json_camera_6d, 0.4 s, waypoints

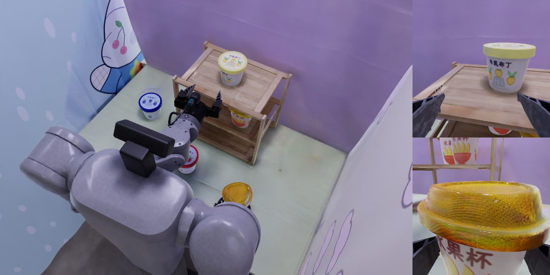R 102 209 1112, 29 -73 62, 96 24 -16, 73. L 1 -147 1048, 32 -70 64, 95 26 -18, 82. Camera 1107, 0 -56 -83
{"right": {"position": [0.102, 0.209, 1.112], "rotation": [0.034, -0.643, -0.765, 0.956, 0.245, -0.163], "gripper": 0.073}, "left": {"position": [0.001, -0.147, 1.048], "rotation": [0.038, -0.661, -0.750, 0.947, 0.263, -0.184], "gripper": 0.082}}

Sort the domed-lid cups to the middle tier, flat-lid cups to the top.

{"right": {"position": [0.043, 0.080, 1.115], "rotation": [0.012, -0.639, -0.769, 0.996, 0.073, -0.045], "gripper": 0.068}, "left": {"position": [-0.115, -0.103, 1.128], "rotation": [0.025, -0.666, -0.745, 0.974, 0.182, -0.131], "gripper": 0.083}}
